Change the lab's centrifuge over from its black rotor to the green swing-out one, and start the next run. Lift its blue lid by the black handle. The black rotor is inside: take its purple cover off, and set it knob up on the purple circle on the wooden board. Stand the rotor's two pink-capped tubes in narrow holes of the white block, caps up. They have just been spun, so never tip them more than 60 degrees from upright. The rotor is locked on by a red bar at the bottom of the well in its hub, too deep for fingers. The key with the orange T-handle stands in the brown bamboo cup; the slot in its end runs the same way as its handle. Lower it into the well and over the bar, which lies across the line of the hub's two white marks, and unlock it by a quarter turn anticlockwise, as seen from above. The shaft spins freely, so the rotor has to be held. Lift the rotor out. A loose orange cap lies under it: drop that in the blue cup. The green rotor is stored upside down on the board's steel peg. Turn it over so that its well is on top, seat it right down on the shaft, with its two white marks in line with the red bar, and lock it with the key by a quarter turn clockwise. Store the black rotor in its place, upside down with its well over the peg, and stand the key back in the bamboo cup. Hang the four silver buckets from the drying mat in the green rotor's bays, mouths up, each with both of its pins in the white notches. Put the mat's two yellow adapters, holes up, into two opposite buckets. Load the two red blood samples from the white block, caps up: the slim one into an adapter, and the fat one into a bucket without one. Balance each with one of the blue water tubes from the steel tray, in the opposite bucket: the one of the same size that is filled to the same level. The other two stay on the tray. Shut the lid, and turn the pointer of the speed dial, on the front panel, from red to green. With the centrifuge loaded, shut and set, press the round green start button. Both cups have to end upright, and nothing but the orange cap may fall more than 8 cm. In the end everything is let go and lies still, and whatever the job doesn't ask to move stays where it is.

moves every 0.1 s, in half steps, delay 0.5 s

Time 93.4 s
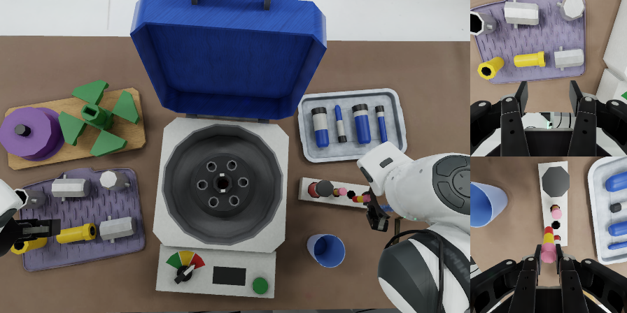C580 R578674252513599496517502599021e619576150 L411647237500600500600500509051e411579117

R523518537505498487490
R524514535505500489490
R521510537505502489490
R521512537505502489490
R519514536504502491490
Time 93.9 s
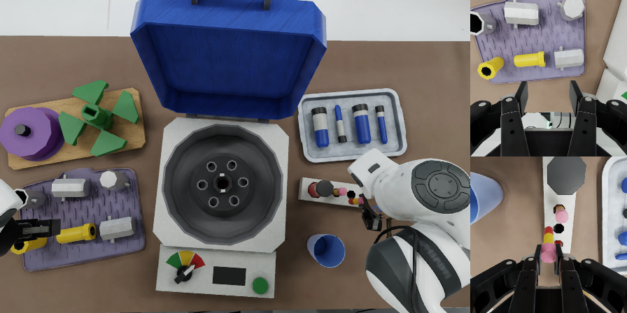C580 R579683252515599496512503599021e616576152 L411647237500600500600500509051e411579117

R519516536504502491490
R518512534506502491490
R516506533506504491490
R516500533504504491490
R516496533504504491490
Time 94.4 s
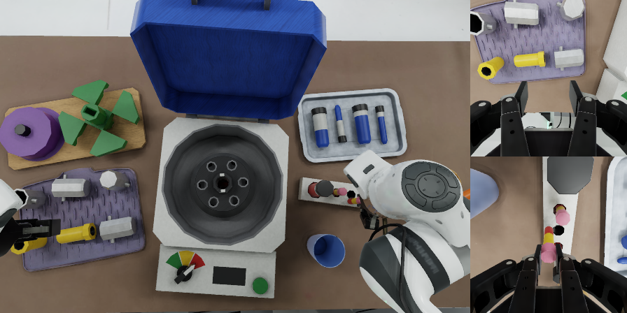C580 R580687252517599496510503599021e614576153 L411647237500600500600500509051e411579117

R516494535504504491490
R516494535504504491490
R516494533504504493490
R511492528504504493490
R506494518503502495490
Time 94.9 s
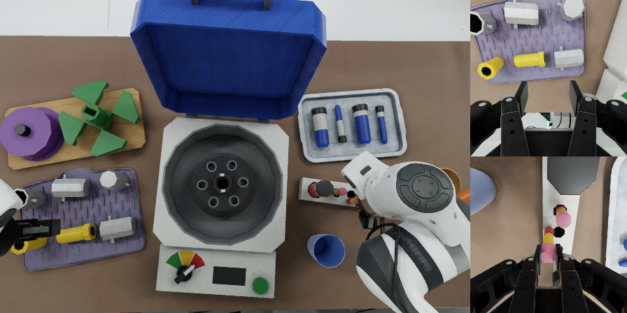C580 R580688252517598496510502600021e612576154 L411647237500600500600500509051e411579117

R502496509
hold
hold
R502498494
R502498494
R502498494
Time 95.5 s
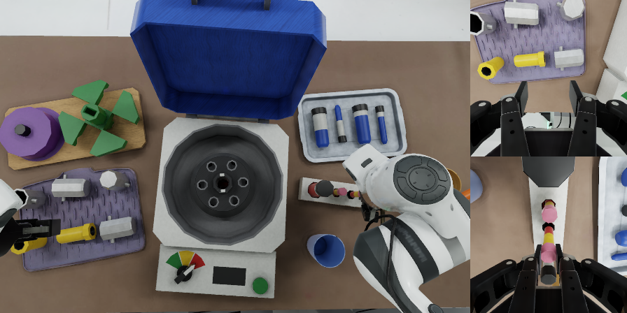C580 R582688257521598498511500599021e609576155 L411647237500600500600500509051e411579117

R500498494
R500498494
R500498494
R500498494
R500498494
R500498494
R500498494
R500498494
R500500494
R502500494
R501500496
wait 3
